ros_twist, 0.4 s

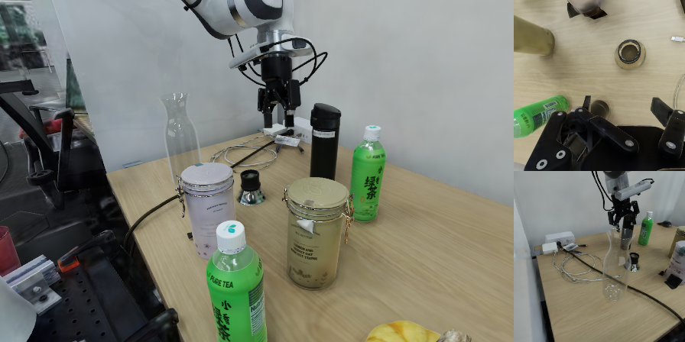R 614 66 169, -23 -23 -95, 17 95 -27, 88. Camera 126 -414 394, 58 68 -44, 74 -67 -5

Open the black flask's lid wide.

twist: {linear: {x: 0.061, y: -0.046, z: 0.109}, angular: {x: -0.23, y: -0.79, z: -0.45}}
gripper: {position: 0.088}
